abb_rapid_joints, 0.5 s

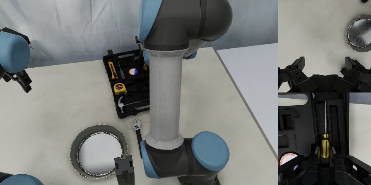R joints -190 -59 114 -154 -88 -10, 601 -238 34, 17 1 -98, 1 -100 0, 24. L joints -205 -116 116 -88 -90 18, 328 272 336, -3 1 -100, -68 -73 1, 85. Camera -200 -3 883, 59 -15 -80, -23 -97 1
T_ROB_R: MoveAbsJ [-189.9,-59.5,114.0,-154.5,-88.0,-10.3], vmax, fine, tool0;
T_ROB_R: g_MoveTo 24.5;
T_ROB_L: MoveAbsJ [-204.6,-116.0,116.0,-88.4,-90.1,17.8], vmax, fine, tool0;
T_ROB_L: g_MoveTo 84.9;

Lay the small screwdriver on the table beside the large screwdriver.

T_ROB_R: MoveAbsJ [-190.0,-59.4,113.8,-154.1,-88.1,-10.4], vmax, fine, tool0;
T_ROB_R: g_MoveTo 0.3;
